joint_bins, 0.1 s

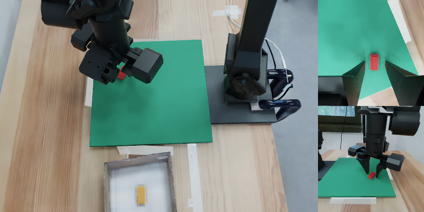R joints -12 97 54 -48 1 -70, 257 -57 19, -3 -1 -100, 85 -52 -2, 38. Camera 178 279 574, 0 -40 -92, -100 2 -1

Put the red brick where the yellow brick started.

128 128 128 129 128 128 0
